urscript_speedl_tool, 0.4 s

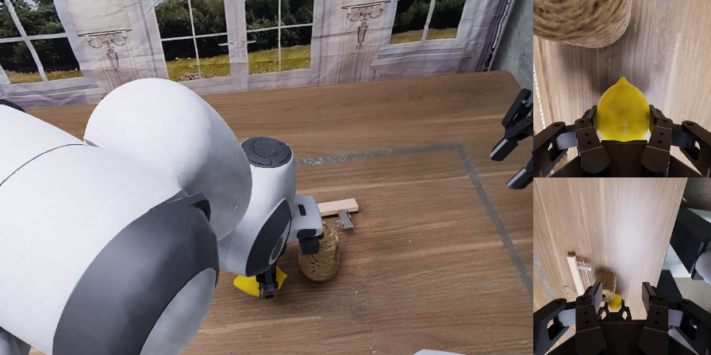R 345 566 494, -37 93 -6, 17 0 -99, 45. L -7 834 465, -2 100 -1, 18 0 -98, 52. Camera 879, 0 77 64, 100 0 0

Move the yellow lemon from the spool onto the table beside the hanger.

speedl(in_tool([0.000, 0.000, 0.000, 0.00, 0.00, 0.00]), a=5) # right
rq_move(119) # right
speedl(in_tool([0.000, -0.002, 0.000, 0.00, 0.00, 0.00]), a=5) # left
rq_move(217) # left
